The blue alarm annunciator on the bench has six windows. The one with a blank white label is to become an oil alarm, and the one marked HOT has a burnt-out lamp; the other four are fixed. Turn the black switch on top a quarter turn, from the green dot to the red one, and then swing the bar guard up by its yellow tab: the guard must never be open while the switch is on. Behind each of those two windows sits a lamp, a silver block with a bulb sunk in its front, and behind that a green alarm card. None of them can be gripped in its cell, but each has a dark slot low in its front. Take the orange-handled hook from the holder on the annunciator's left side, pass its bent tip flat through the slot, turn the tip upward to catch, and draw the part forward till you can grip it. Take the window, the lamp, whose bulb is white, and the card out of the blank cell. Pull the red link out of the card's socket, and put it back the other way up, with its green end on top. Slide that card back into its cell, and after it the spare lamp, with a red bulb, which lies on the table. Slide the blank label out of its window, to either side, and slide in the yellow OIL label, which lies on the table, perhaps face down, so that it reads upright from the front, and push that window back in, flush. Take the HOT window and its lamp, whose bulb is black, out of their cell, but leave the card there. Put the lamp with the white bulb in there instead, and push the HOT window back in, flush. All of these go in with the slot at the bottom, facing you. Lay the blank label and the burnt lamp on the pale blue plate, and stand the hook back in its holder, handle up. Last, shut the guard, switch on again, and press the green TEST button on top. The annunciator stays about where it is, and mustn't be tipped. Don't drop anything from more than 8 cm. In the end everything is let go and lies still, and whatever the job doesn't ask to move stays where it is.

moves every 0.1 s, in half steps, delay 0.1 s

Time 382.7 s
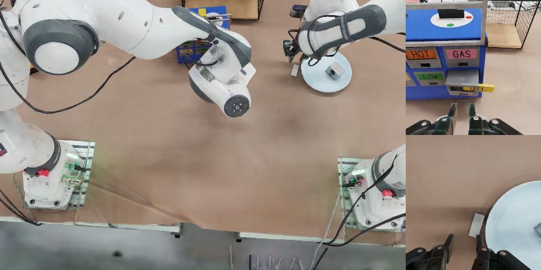C570 R581750409500600501600501493032e623604333 L514748405492564576599501510016e430625350

hold
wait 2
R500500500500494498534 L502502502
R500500500500488498534 L502502504
R502502500500470498533 L501502510
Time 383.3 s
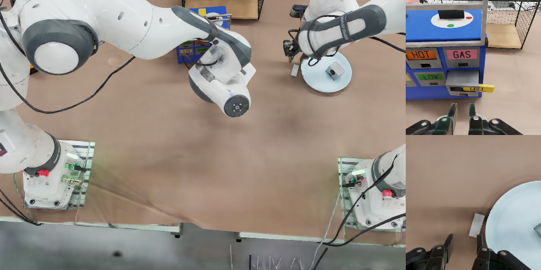C570 R581750409500600501600501494038e623604333 L514748405492564576599501510016e430625350

R504504500500454498521 L501504514
R506508502500436498509 L499504520
R508510502500426496500 L499504524500498498500
R510514501500420496500 L501504524
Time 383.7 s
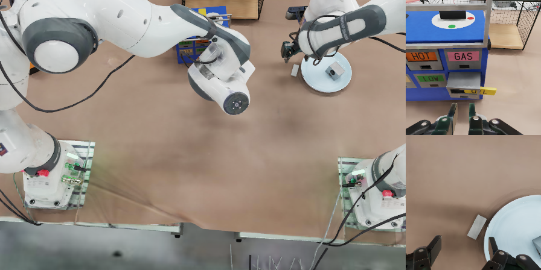C570 R581750409499600501598501517065e623604333 L514748407491565576599500511016e429625351

R512516501500416496500 L503502524
R514516503500414496500 L505502522
R514516505500414496500 L507502520
R514516505500414496500 L509502520
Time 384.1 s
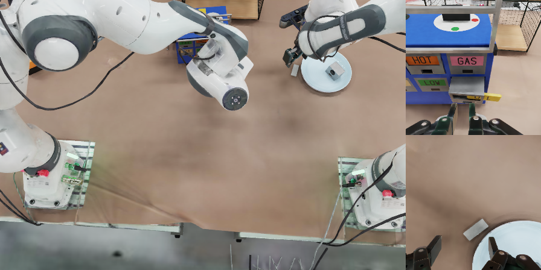C570 R582751408498600501583501556065e624604334 L512748409491566575599500512016e429625352

R514516507500414494500 L511500519
R514516507500420494500 L511500519
R514516507500426494500 L513500521
R512514507500444496500 L513500521
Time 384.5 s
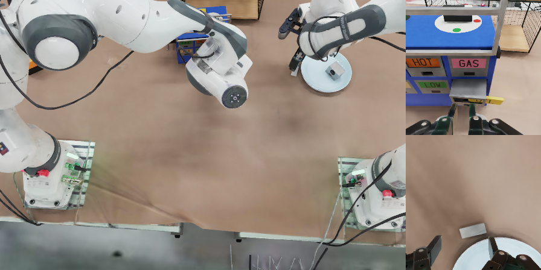C570 R583753408498600500553501585065e624605336 L512748410490566575599500513016e429625352

R511512509500458496500 L515498523
R509508510502474496500 L515498523
R507506510502484496500 L515498525504504502500
R505506510502492496500 L515498525504504502500
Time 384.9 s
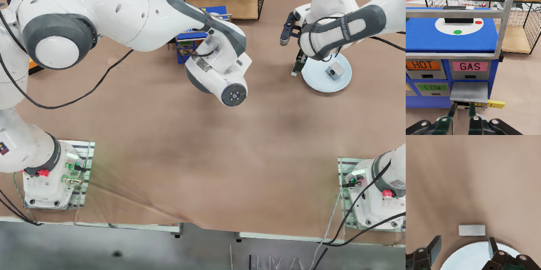C570 R584754408498600499536501593065e624605336 L511748412490566575599499514016e428625353

R505506510502494496500 L515500523504506502500
R505506510502494496500 L515500525504506502500
R505506510502494496500 L515500525504506502500
R504506508 L517500523504506502500
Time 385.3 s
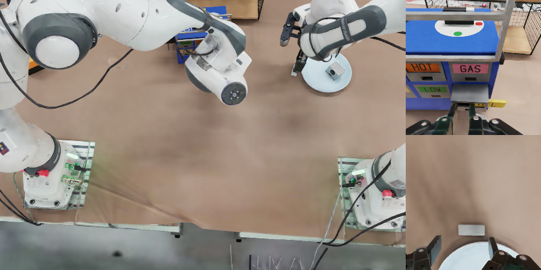C570 R584754408499600500533500594065e624605337 L511748413490566575599500514016e428625353

R502504506 L519500519504506502500
R500502504 L519500517504506502500
L519500517504506502500
L519500517504506502500
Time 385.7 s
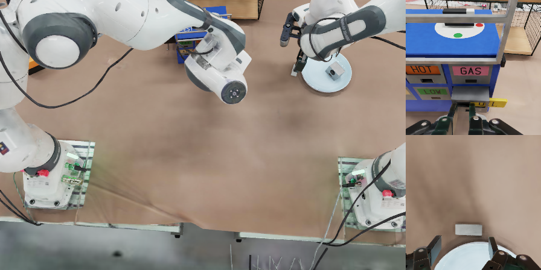C570 R585755409500600500532500595065e624606338 L511748413490566575599500514016e428625353

L519502515504504500500
L515506511
L510510505
L508510504
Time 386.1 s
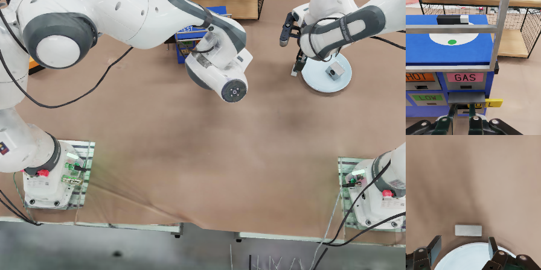C570 R584755409500600500532500595065e624606338 L512747415491565576599500512016e428625353

L506510502
L502506500
hold
hold
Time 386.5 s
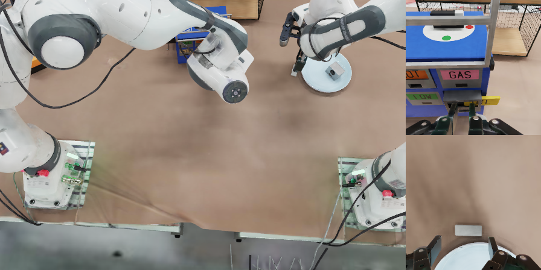C570 R584755409500600500532500595065e624606338 L514749415492565576599500511016e429627354

L496498500
L496498500
R500502498 L498498496
R500506500 L498498492
R502520500 L499496484
R502530500 L501494478
R502544502500502500500 L505490478498498500540
R502554502 L507484480496498500540
R502554502 L507478488496496500540
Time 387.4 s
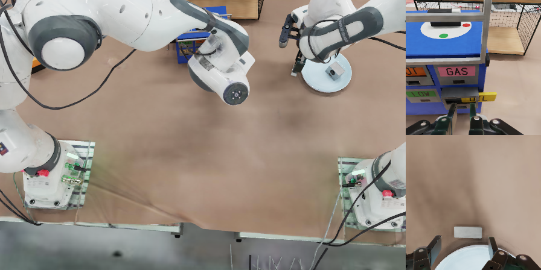C570 R584757409500600500533499595065e623607340 L515749414492565576599500510023e430627353

R504548504 L508474494494496500540
R504538506 L502476494492496500540
R504528508 L498480492492496502531
R503520510 L493486488492496502520
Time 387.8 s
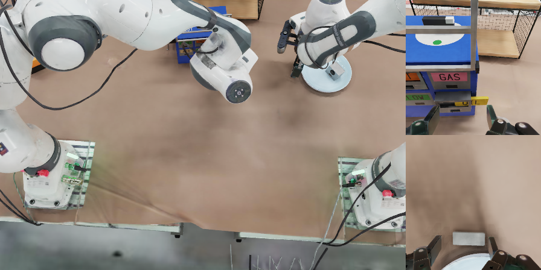C570 R584764408500600500533500594065e621609344 L517746415493565576599498510068e430627353

R503516510 L489490487492498504509
R503512510 L487492487492498504500
R505512510 L487492485492496504500
R505510510 L487492485492496502500
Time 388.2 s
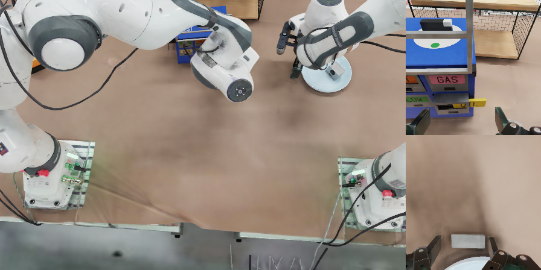C570 R584765409500600500533500594065e621610345 L518746415493565576599499510082e430627353

R504510508 L489490489494498502500
R504508508 L490488495
R504508508 L490490497
R502508508 L490494497
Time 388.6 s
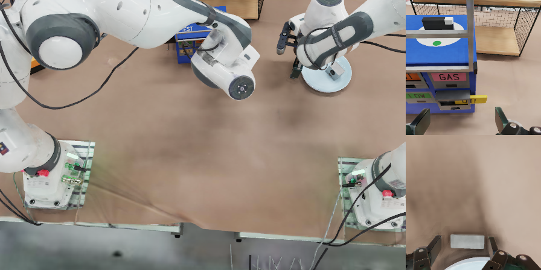C570 R584766409500600500533500594065e621610345 L518745414492567574599500511082e429626353

R502506506 L490500497
R500504502 L490502497
L494502496
hold
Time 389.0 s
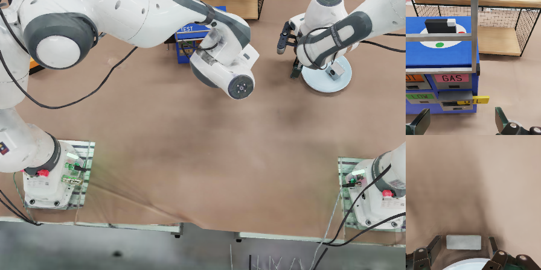C570 R585767410500600500533500594065e620611346 L517745413492567573599500511082e429626353

hold
hold
hold
hold
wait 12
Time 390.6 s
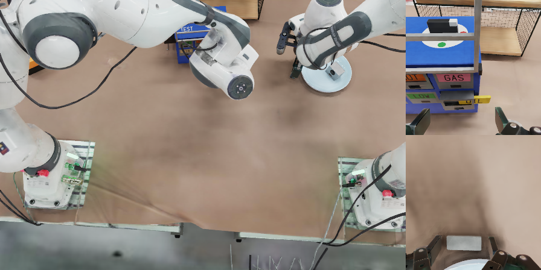C570 R585767410500600500533500594065e620611346 L516745413491567573599500511082e428625353

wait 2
R500496500500500500485
R500496500500500500485
R500496500500500500486
hold
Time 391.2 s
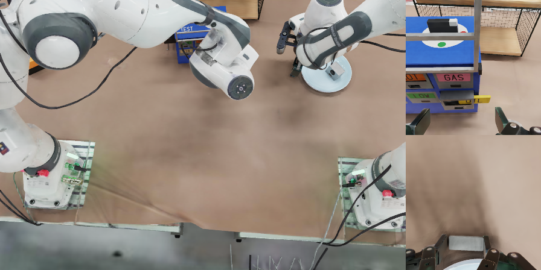C570 R585766410500600501533499594051e620611346 L516745413492567574599500511082e428625353

R502502496
R502502496
R502502496
R502502496
R502502496
R502502496
R502502496498500500460
R502502496498500500460
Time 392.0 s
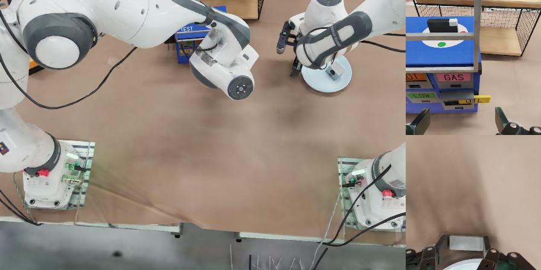C570 R584766410500600501533499594050e620611346 L516745413491567574599500511082e428625353

R502502498498500500460
R500502498500500500460
R500502498500500500460
R500502498500500500460
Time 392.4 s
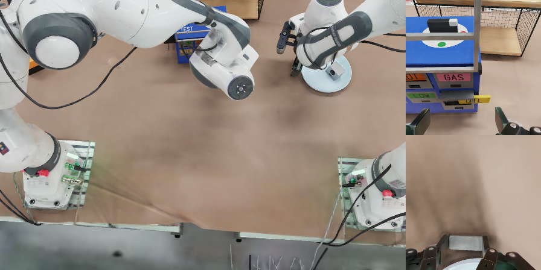C570 R585766410500600500533499594048e620611346 L516745413491567574599500511082e428625353

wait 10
R500496498
R500492498
R502476498
R502462498
R508444498
R514426501
R534426502
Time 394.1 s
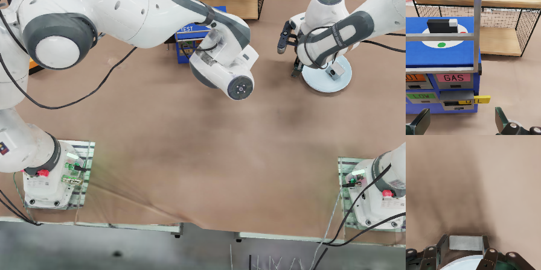C570 R585764409501600500533500594048e621610344 L516745413492567574599500511082e428625353

R554432501
R576450502
R590468503
R584490501
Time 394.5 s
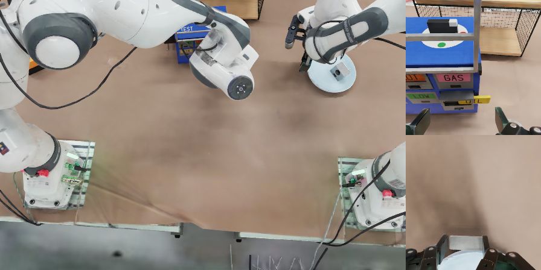C570 R592757409501600501533499594048e625606339 L516745413492567574599500511082e428625353

R574504502
R546516503
R525522509
R507524512504500506490
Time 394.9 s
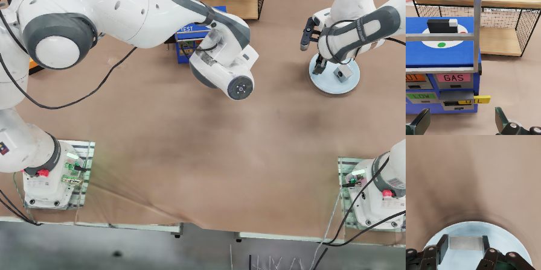C570 R603759407502600499533501594048e628605338 L516745413492567574599500511082e428625353

R497526516504500506490
R495526520
R495522524
R495516524
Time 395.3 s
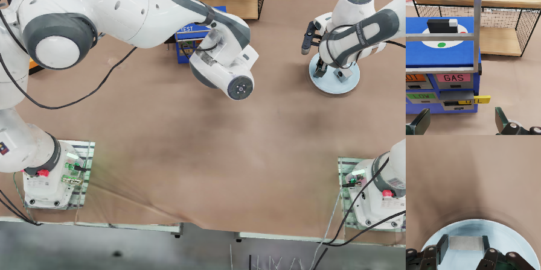C570 R604762406502600499533500594048e628606339 L516745413492567574599500511082e428625353

R496512526
R496506526
R496504528
R496502528
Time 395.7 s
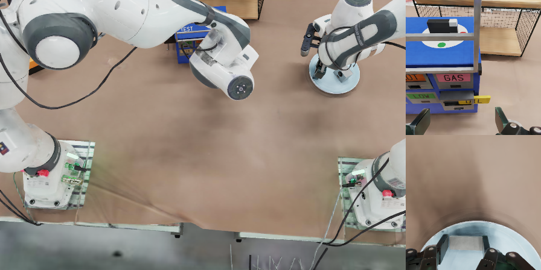C570 R604764406502600499533501594048e628606341 L516745413492567574599500511082e429625353

R496502528
R497502524
R497504520
R495504514
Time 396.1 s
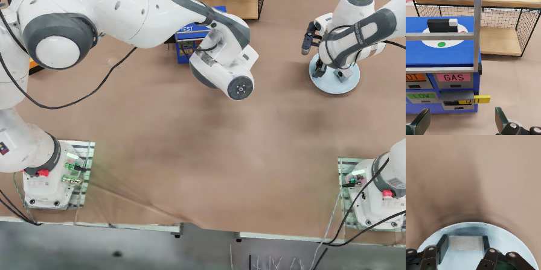C570 R604764408500600500533500594048e628607341 L516745413492567574599500511082e429625353

R494502508
R496500502
R496500498
R498498496
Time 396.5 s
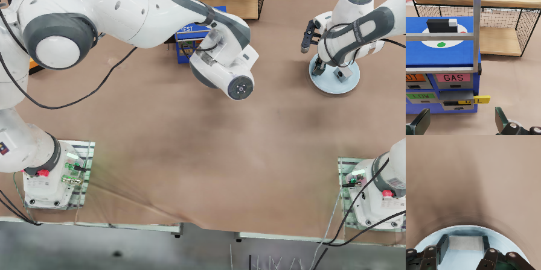C570 R604764410500600501533499594048e628608343 L516745413492567574599500511082e429625353

R498498496
R500498496
R500498496
R502498496
R502498496
R502498496
R502498496
R502498496
R502498496
R502498496
R502498496
R502498496
R502498496
R502498498
R500496498
hold
R500496498
R498496500
R496496500
R492496500
R486496503
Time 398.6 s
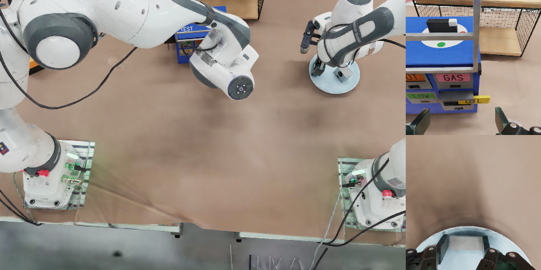C570 R603764409500600500533500594048e627608343 L516745413492567574599500511082e429625353

R482496503
R478496505
R474496506
R470498508
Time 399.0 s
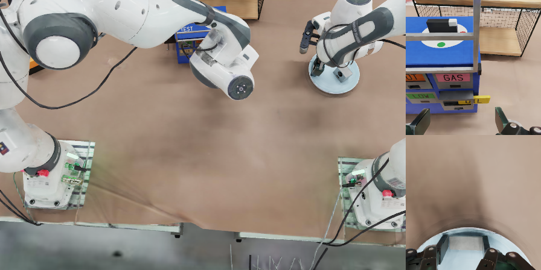C570 R602764409500600501533500595048e627607343 L516745413492567574599500511082e429625353

R466498508
R462500508
R460502508
R458502508
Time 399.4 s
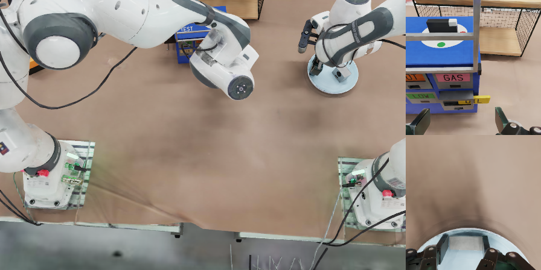C570 R601763409499600501533499594048e627607342 L516745413492567574599500511082e429625353

R462504508
R464506508
R470508508
R474510508
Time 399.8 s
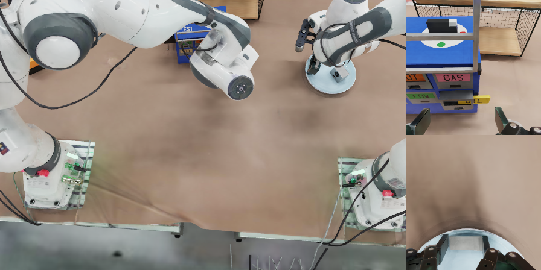C570 R598763410499600501533499594048e627607342 L516745413492567574599500511082e429625353

R476510505
R478510505
R478510505
R478510505
R480512505
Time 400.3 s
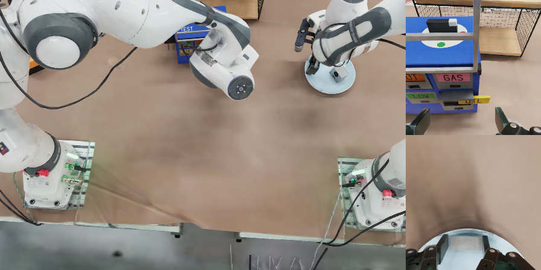C570 R597762410499600501533499594048e626607342 L516745413492567574599500511082e429625353

R486512507
R492514506
R496516506
R496516506
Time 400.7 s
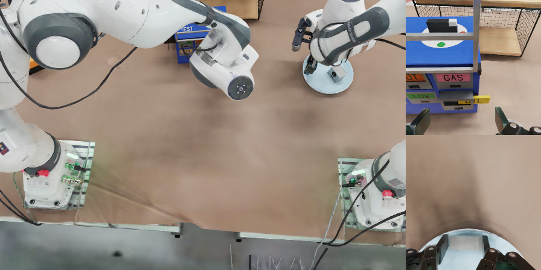C570 R596762410499600501533499594048e626607342 L516745413492567574599500511082e429625353

R496516506
R496514506
R498514504
R502514504
R510514501
R518512497
R530512492
R539510490
R543510487
R545506489
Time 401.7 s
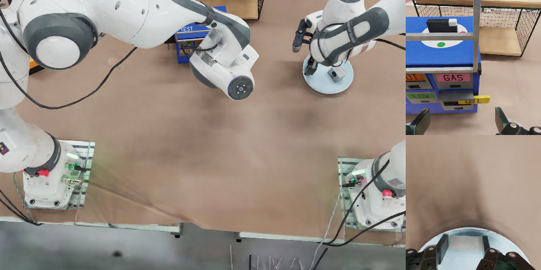C570 R597763409500600500534500594048e626607342 L516745413492567574599500511082e429625353

R540506494
R534504498
R528502500
R526500502504496500490
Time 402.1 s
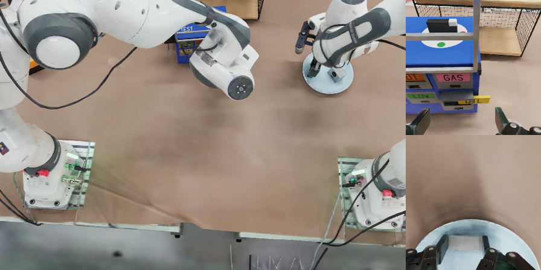C570 R599764407500600499535501593048e626607342 L516745413492567574599500511082e429625353

R524500503504494500514
R524500503504494500511
R522500503504496500511
R516498501502496500507
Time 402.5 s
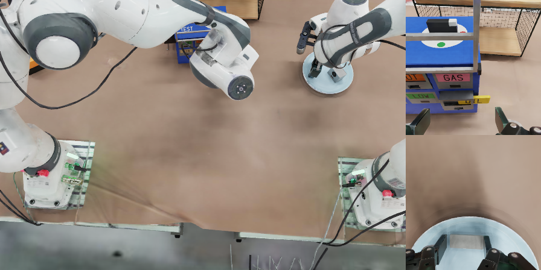C570 R601764408500600499535501594056e627608343 L516745413492567574599500511082e429625353

R508496500
R502494500
R498494500
R498494500
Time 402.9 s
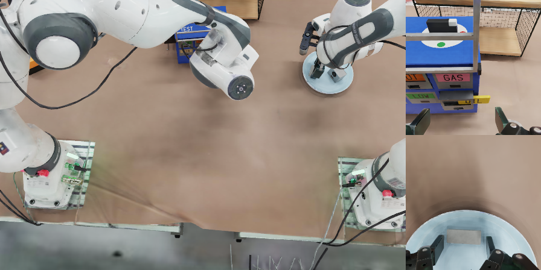C570 R603765408500600500533500594059e627607343 L516745413492567574599500511082e429625353

R498494498
R498494498
R498496498
R498494496
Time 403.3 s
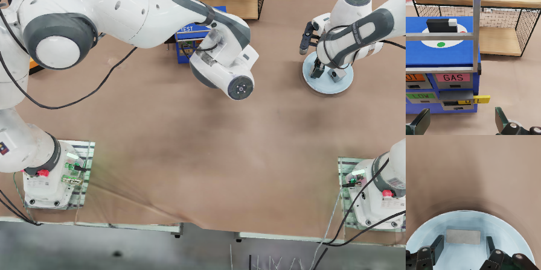C570 R603764408500600500533500594059e627607342 L516745413492567574599500511082e429625353

R498494496
R500480496
R500468496
R500442496
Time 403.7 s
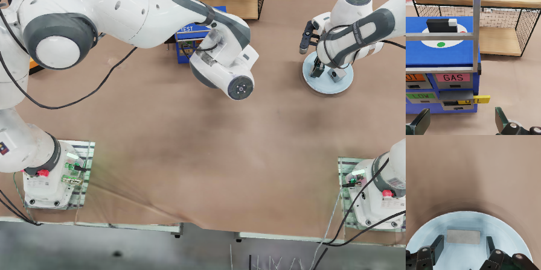C570 R602763408500600501533499595059e628607341 L516745413492567574599500511082e429625353

R498422494
R498414492
R496414492
R497436490
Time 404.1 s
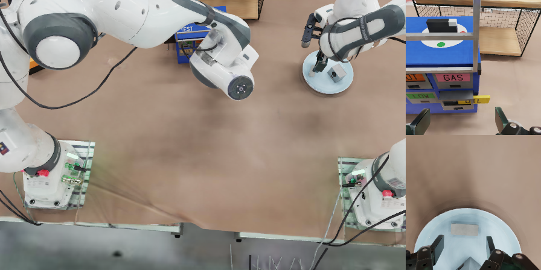C570 R602753409501600501532498595059e630603334 L516745413492567574599500511082e429625353

R497460490
R497484490
R495498490496504502500
R496504492494504502500
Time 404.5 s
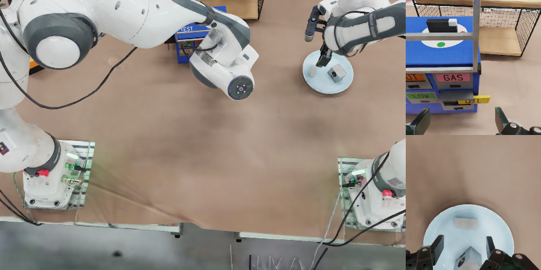C570 R602746409501600502532497595059e632601327 L516745413492567574599500511082e429625353

R494504492494504502500
R494502494496504502500
R494502496496504502500
R494502496496504502500
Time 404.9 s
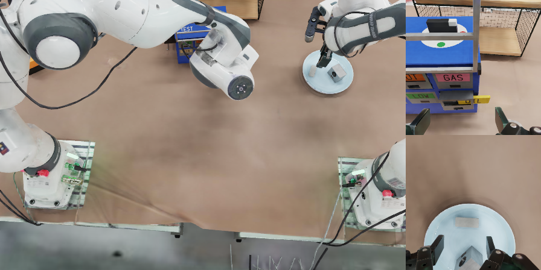C570 R602746408501600502532498595059e632601327 L516745413492567574599500511082e429625353

R494502498
R496500500
R498500502
R498500504
